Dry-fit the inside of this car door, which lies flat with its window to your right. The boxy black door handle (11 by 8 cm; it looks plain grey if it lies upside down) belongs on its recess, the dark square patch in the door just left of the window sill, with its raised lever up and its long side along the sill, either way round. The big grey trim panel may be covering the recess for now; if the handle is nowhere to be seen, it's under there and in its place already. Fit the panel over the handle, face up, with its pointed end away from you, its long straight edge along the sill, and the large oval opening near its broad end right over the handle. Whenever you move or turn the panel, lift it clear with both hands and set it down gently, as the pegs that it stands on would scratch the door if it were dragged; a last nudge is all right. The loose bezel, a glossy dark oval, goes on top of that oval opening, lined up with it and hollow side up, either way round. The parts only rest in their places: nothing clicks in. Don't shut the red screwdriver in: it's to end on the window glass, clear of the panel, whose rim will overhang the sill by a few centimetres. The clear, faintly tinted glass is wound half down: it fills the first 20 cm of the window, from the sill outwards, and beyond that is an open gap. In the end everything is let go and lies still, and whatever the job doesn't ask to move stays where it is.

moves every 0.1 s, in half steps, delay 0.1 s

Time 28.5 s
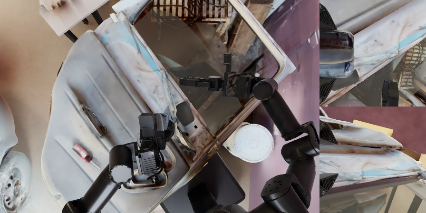C587 R520790291405530511532591524050e625746221 L501773249512590542597481512080e438727159

L594546547492454495490
L570562530497452497490
L562578505495458498490
L555580499497464497490e561530516
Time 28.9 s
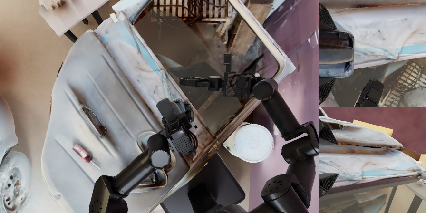C587 R520790291405530511532591524050e625746221 L516783259499592540585480548080e456734173

L534568494497480499490e529508511
L516554492
L502526499
L503512497
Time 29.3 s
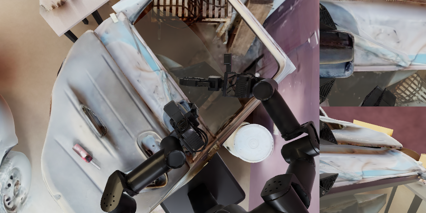C587 R520790291405530511532591524050e625746221 L522795259495592538578480559080e463738174

L504502499
L504502499
L504502499
L504502499
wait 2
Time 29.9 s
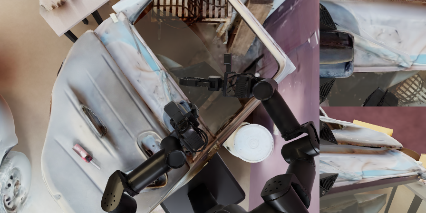C587 R520790291405530511532591524050e625746221 L522796259495592538578480559080e464738174

hold
L501516497497502503490
L501532496493502505490
L501534496493502505490
L501526497495500504490e504484516
L502516499e498478518
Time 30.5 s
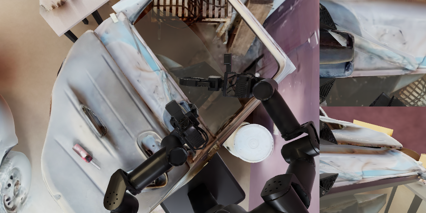C587 R520790291405530511532591524050e625746221 L522801258493594534579484559080e465738175

L496506506500502506490
L493500505501502504523
L498498501501500502523
L496496501500500500520
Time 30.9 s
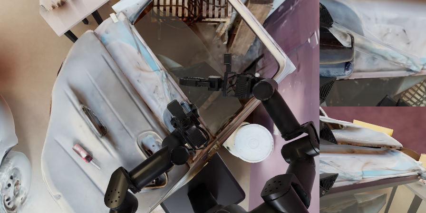C587 R520790291405530511532591524050e625746221 L523803258492594534580486558087e465736177

L496498501500500500509e495486508
L497498503e495486508
L492498503
L496498501
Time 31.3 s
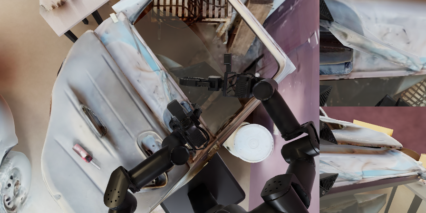C587 R520790291405530511532591524050e625746221 L523803258492594534580486558102e464734178

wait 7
L497482499501500497500
L497464497504500494500
L492432501509498488500
L489412500511498483500
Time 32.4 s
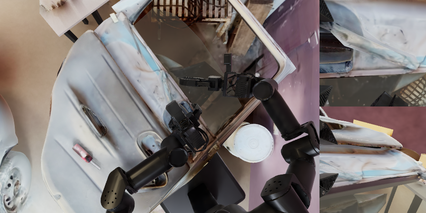C587 R520790291405530511532591524050e625746221 L522798257495593536580482558102e461733177

L467404484515498484500e424470466
L445408467518496485500e409470448
L418416449521496488500
L405420437522494490500
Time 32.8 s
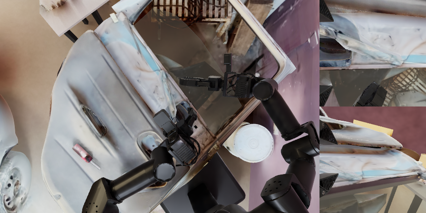C587 R520790291405530511532591524050e625746221 L516780253505589546576467556102e447729168

L392436426522492490500
L392448425521492488500
L383468419517490489500
L380478416518492491500
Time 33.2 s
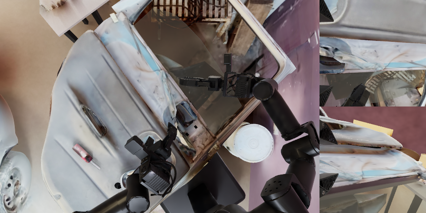C587 R520790291405530511532591524050e625746221 L496766239510579560570452552102e429723141

L376492411518492491500
L371498409516490492500
L368502408516490490500
L368500408516490492500
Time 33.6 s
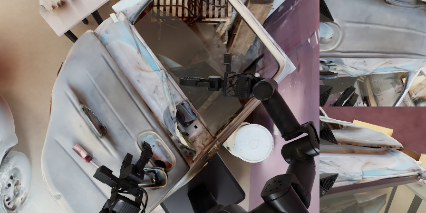C587 R520789291405530511532591524050e625746220 L475763223515568572564438546102e423708104

R488498491 L366502406514488493500
R475496484 L370504405514490493500
R452490467 L368506406514490493500
R437488457 L368506406514490493500e547412459
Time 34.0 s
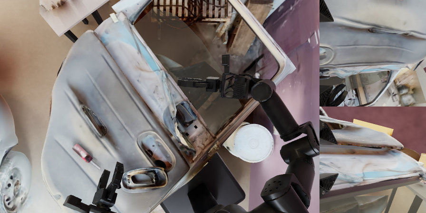C587 R517789290406531512533591525050e624747219 L451760207516555582557427538102e432685079

R430486449501496502500 L370508407514490491491e533430479
R429488445 L374516405512490491491
R430490447 L375516409514490491477
R431490446499498504500 L378516410514492491481
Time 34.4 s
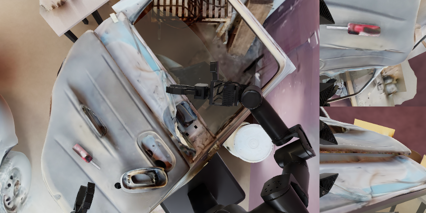C587 R504787281406531511533591526050e620752215 L426759190515542589549418530094e439675073

R441496449 L379516412514494491471
R446502452 L380518416514494491479
R453508453 L381520418516492490484
R458510454 L383520419516492490492
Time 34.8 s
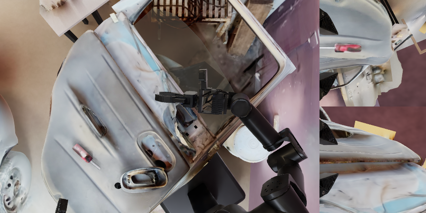C587 R493786273405530511532591526050e615756211 L402760173514529595542412521065e436678075

R463514456 L406534434512494491500
R465514455 L427546452508496493500
R478508470 L465564474
R489504483 L486576490
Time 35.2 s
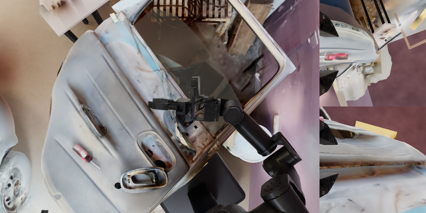C587 R486788266405530511531591526050e612758207 L384766161512520597537408514059e431690081

R498500494e493504492 L501582497
R498500494 L504584501
L506554500
L506524500
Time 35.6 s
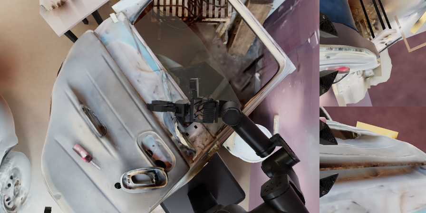C587 R485789265405530510531591526050e611759206 L383780160512520597536408514059e428700086

L499504498
hold
L503504501
L503504501
L502502499
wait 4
R490506502 L505506526
R479512501 L506508551
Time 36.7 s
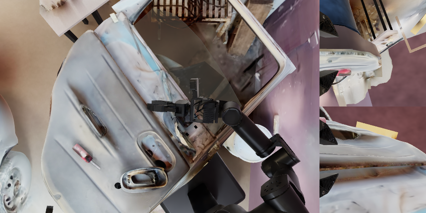C587 R485789265405530511531591526050e610759206 L383782160512520597536408515059e427702087

R470512500 L509502567
R468512499 L507498566
R466508500 L507498553
R466504500 L505498543
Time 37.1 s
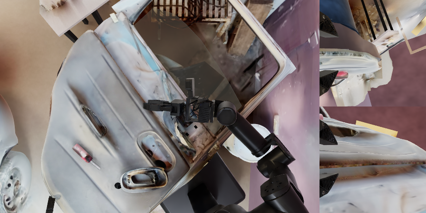C587 R480791266405530511532591526050e606760207 L385783171512521597535408515059e427704089

R466502500 L503498537
R467504502 L504498539
R479510501500498500460 L501496527503500501460
R494514502500498500460 L500496513503500501460
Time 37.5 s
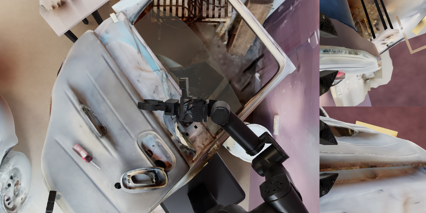C587 R475792266405529511531591526050e601761208 L385784177512521597535408515059e426705090

R500510500500500500460 L499496504501500502460
R499506498502500499469 L499500504500500500468
R499506498502500499469e507496508 L499502504498500501470
R499506498502500499469e505496509 L499502504500500500470
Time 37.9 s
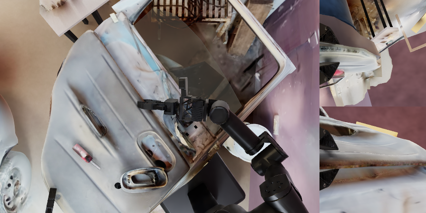C587 R474793267405528511530592526032e601761209 L386783178512519597536408514030e426705091

R499506498 L499502503500500500470
R499506498 L499502504
R499506498 L499502504
R499506498 L499502504
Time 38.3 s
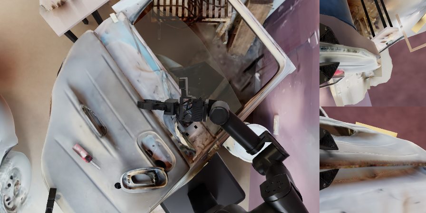C587 R474793267405528511530592526032e602760210 L386783178512519597535407514030e426705090

R492488501501498502490 L495492508503500501490
R486470503502498506490 L491480512505500502490
R488450502502498506490 L491460512
R490430502502500506490 L491440512
R490414502503498508490 L491424510506500504490
R489414500503498508490 L493422509506500504490
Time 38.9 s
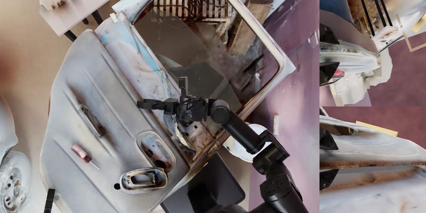C587 R474788267405529511531591526032e602760210 L385778178512519597535407514030e427702089

R500426513503498508490 L503434520
R509434524503498509490 L512444534505500502490
R524452549503498508490 L531462555
R534460564503498508490 L542470568505498502490
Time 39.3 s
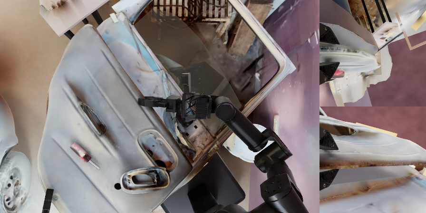C587 R477780270405529510531592526032e604759213 L388770181512520597535408514030e428696085

R539466573503498508490 L551476575505498502490
R539468573503498508490 L553476574507500502490
R539468573503496508490 L553478574507500502490
R542468574502498506490 L555478576507500502490
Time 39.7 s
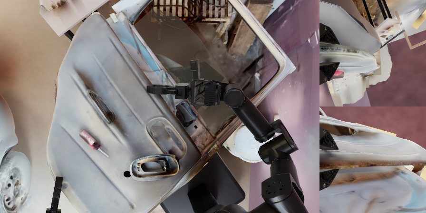C587 R486780283405529509530592527032e607754221 L398770194510520597536408515030e428695085

R543468576502498506490 L558478577
R541468577503498508490 L558478577
R539468577503498508490 L557480575
R536470574502498506490 L554478572504500501490
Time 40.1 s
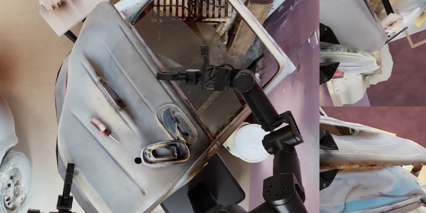C587 R497780297404528508530592527032e608747230 L409770207510520598536408515030e427697086

R523478558502500506490 L540488558
R513486542505500507490 L528496543507500502490
R499502522503500508490 L513510525507502502490
R493512511 L507522514
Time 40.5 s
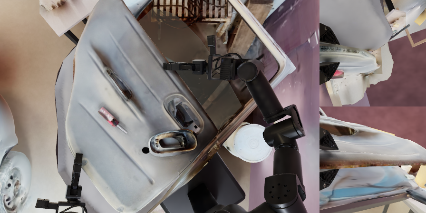C587 R502781306404528508529592528032e607742237 L416771215509519598536408515030e426701089

R489500506 L503510509
R489482506 L503492509
R489470506503500508490 L503482509
R489470506503500508490 L503482509
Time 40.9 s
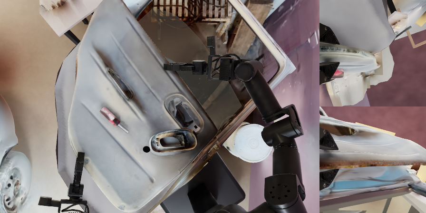C587 R503786306404529508530592527032e605742237 L416776215509519598535408515030e426704091

R489470506503500508490 L503482509
R489470506502500506490 L503482509
R489470506502500506490 L503482509
R491476505502500506490 L503484509
R491476505502498506490 L505486509
R491476505502498506490 L505486509
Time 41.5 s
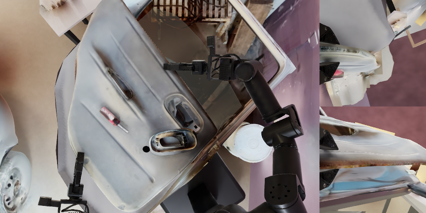C587 R503785306404528508529592527032e605742237 L416775215509519598536408514030e426704091

R492478503502500506490 L503486509
R492480503 L503486508
R494480502 L503486508
R492480503 L503486509
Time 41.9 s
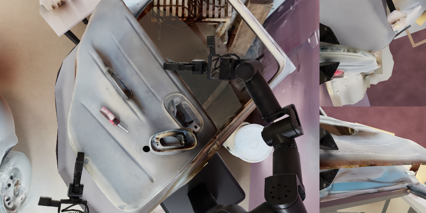C587 R502785307404528508529592528032e605742237 L416775215509518598536408514030e426704091

R492480503 L503486509
R493492505 L507502508
R493506505501498504490 L508516505502500499490
R492512503 L508522505
R492508501 L506520504
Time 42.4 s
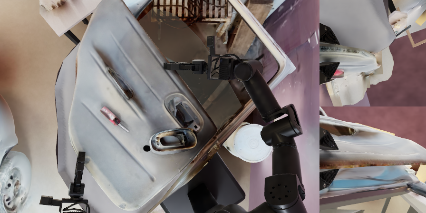C587 R503788307404528508529592528032e604742238 L417778216509518598536408514030e426706092

R492502501 L504514505
R492502501 L504510505
R494500500499498503490 L501504504
R496500499498500501490 L498500501502500499490
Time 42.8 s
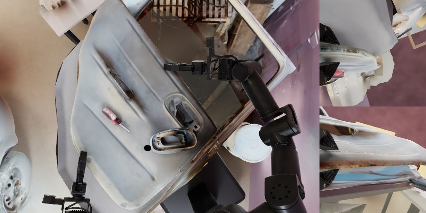C587 R503792307404528508529591528032e603742238 L417782215509519598535408514030e426708094

R497498499499500498490 L497498499
R499502498 L497498497500500500490
L498496501
L498494501
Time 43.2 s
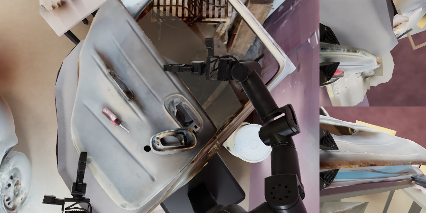C587 R503793306405530507530591527032e603742238 L417783215509519598535407515030e426709094

L498494501
L498494501
L498494501
L498494501
L497496503
L497496503
L497496503
R501500502 L497498503
R501502502 L497500503
R501504502 L497502503
R501504502 L497504503
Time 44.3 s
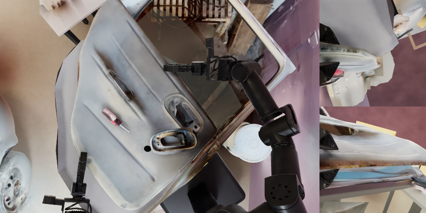C587 R503793306405529507530591527032e603742238 L417783214509519598535407515030e426708094

R500504500499500498504 L498504501500498500509
R500504500
R500502500497500499519 L498504501500498500526
R500502500498500501519 L498502501500500500526
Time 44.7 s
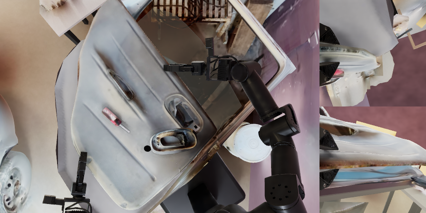C587 R503793307405529507530591527033e603742238 L417783215509518598535407514032e426709094

R502504499499500498515 L502508499497500499524
R507514495499500496506 L501510497497500499511
R537512491 L499508475497500499505
R566510489 L497506450
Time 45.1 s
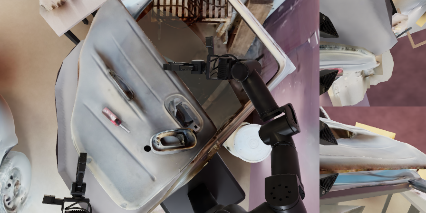C587 R503790307404528507528592528050e604741238 L417782215509517598535407513058e426708093

R576498487501500491500 L493510428
R567484484503500486500 L495510421
R544448480511498477500 L491502429
R526420478518496468500 L486494439
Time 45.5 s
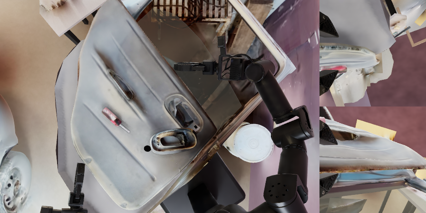C587 R515784306406533508534589531050e614739236 L415780203509517598536407512059e427702088

R490420465524492468500 L483486449
R466442453526492467500 L482486451
R429472428524492466500 L488490462
R405488420524494466500e442534500 L490496472
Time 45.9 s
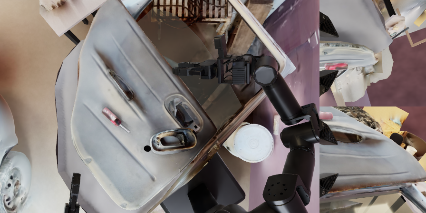C587 R511769300415552513551572546050e619737235 L412775195509517598536407513059e429696084

R387494407524490466506e417538507 L496504484
R383490406524490468506 L499508492
R384488410526490467507 L501510496
R384490408524490468500 L501510496
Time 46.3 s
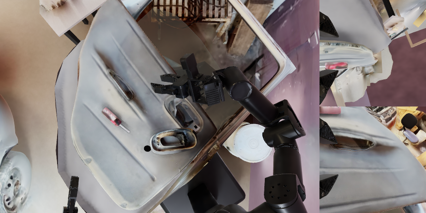C587 R490766285430568522565548559055e603742237 L411773192509518598536408513059e429694083

R384490408524490468500 L500510494
R384490408526490465500 L500510494
R390496415524490468500 L500510494
R395502421521492471500 L501510496
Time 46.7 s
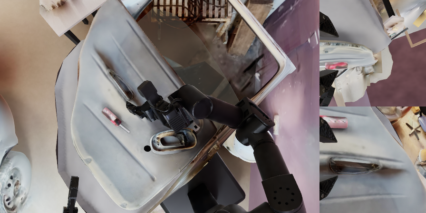C587 R468763268446578532570521568058e578741239 L411773192509518598536408513059e429694083

R408518434516494475500e395456498 L501510496
R415528437514494480500e411452496 L501510496
R441530462513496484500 L501510496
R456526467509498488500 L501510496
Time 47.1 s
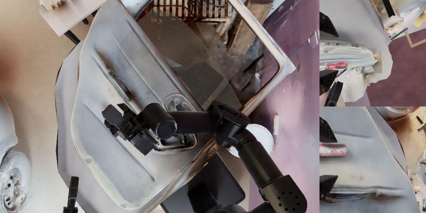C587 R450765255455581539569504572058e557734238 L411774192509518598535407514059e429694083

R482520485504500492500 L501508497
R497514492502500493500e493486505 L501506497
R507512502e502488510
R506510506505500496500
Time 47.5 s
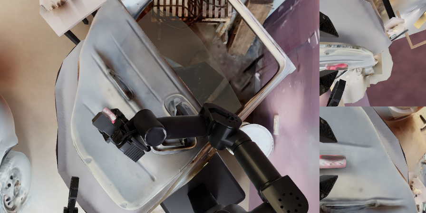C587 R445766252457581540569501572058e551731237 L411775192509519598535407515059e429694083

R508514504
R506512500
R506514498
R506514498
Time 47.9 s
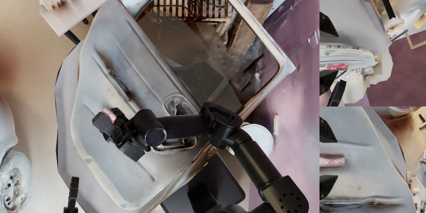C587 R445766253457581541569500572058e552730238 L411775192509519598535407515059e429694083

R506514498
R506514498
R506512498
R504510499
R503506501
R503506501
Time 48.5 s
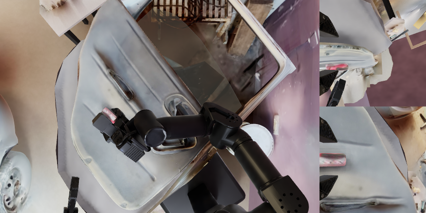C587 R445767253458581541569499572058e552731237 L411775192509519598535407515059e429694083

R503506501
R503504501
R502504499
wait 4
R505528496
R510556492498500501500
R508566493
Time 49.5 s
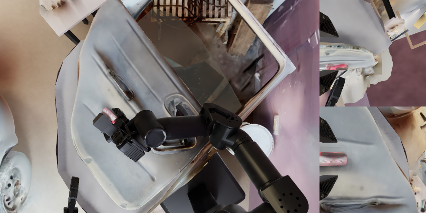C587 R446771252458581541569499572058e552731237 L411775192509519598535407515059e429694083

R503560501e517500511
R499544503e511488517
R502528510
R498510505502500499460
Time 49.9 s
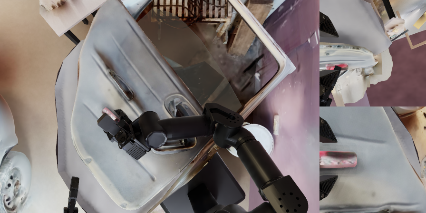C587 R446782252458582540569500572058e555733238 L411775192509519598535407515059e429694083

R499502504501500502460
R499496503501500502463e504488511
R500498500500500500482e502488512
R501498502502498499483
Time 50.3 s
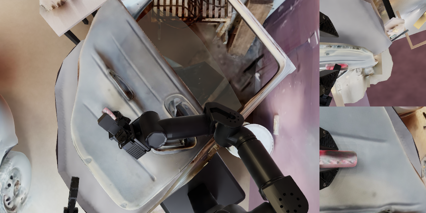C587 R446783252458581540569500572031e556732239 L411775192509519598535407515059e429694083

R499498503500500500483
hold
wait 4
R503480501
R506460498
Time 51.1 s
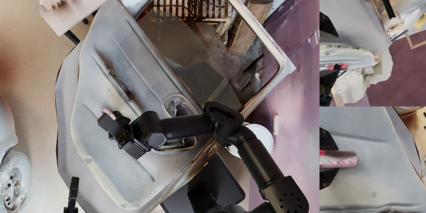C587 R446783252458581540569500572031e555731239 L411775192509519598535407515059e429694083

R514434503501496502490
R522422509e520460537
R560448536499488498490e560458555
R595482555502478493490
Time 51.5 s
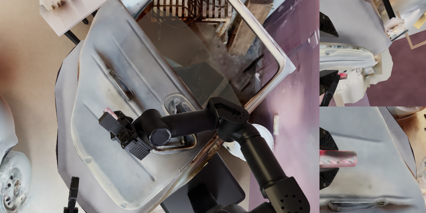C587 R451772252458582537567500575031e560727244 L411775192509519598535407515059e429694083

R618506572501476491490
R616504568500476494490
R617504570500476494490
R617504570499476492490
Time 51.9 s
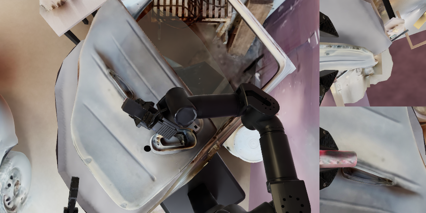C587 R470773263457585530554498584031e578721253 L411775192509519598535407515059e429694083

R617502570499476492490
R617502570502476493490
R618502568502476493490
R618504566499476492490
